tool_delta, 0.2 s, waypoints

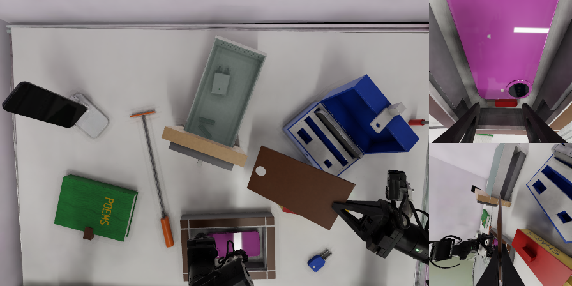R 244 448 -167, -85 40 34, 48 86 18, 5. L -47 571 -329, -9 100 0, 3 0 -100, 66. Camera 599, -2 100 -8, 100 2 0

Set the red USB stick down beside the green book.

R500500500500500500495 L497501509501499500499
